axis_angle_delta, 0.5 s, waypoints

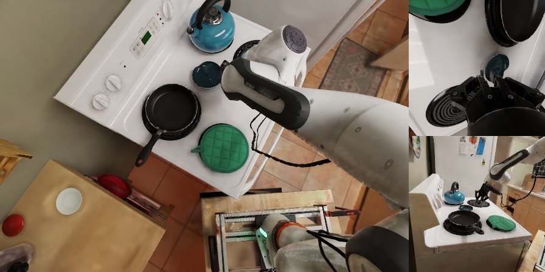R 593 184 77, 23 31 -92, 50 77 39, 25. Camera 225 300 749, 22 -2 -97, -6 -100 1

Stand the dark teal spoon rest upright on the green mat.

position: 2.2 0.0 -1.6; rotation: 0.88 0.14 0.45 2.6; gripper: 2.5
